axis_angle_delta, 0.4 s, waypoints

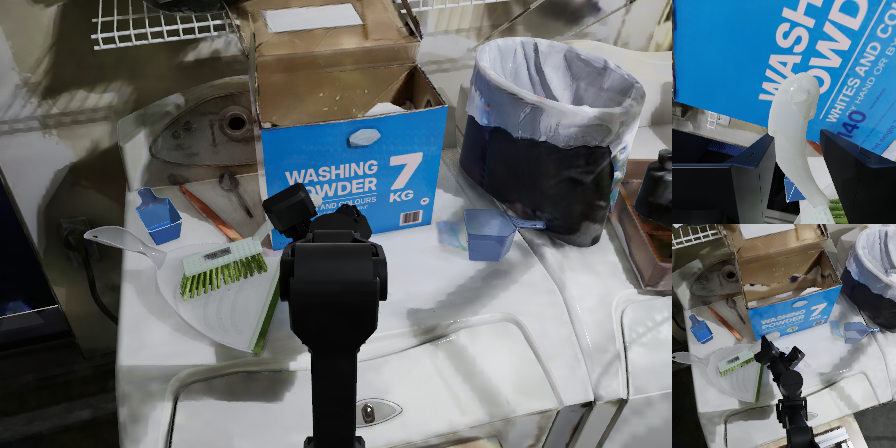R 430 -23 120, 99 16 -3, 3 -33 -94, 29. Camera -249 49 681, 74 -15 -65, -20 -98 0

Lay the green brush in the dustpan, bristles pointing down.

position: 0.0 0.1 -1.5; rotation: -0.91 -0.30 -0.28 0.6; gripper: 0.0
